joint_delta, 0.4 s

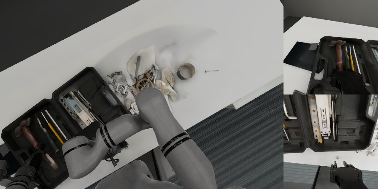R joints 69 115 -133 -89 -102 -99 263, 110 -20 73, -33 -5 -94, 16 -99 0, 36. L joints 2 -91 111 128 161 85 -232, 296 315 67, 46 11 -88, 25 -97 1, 25. Camera 246 -192 706, 6 -5 -100, -49 -87 1

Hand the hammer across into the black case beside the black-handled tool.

R522480472501529535510499 L528491524475535449509475
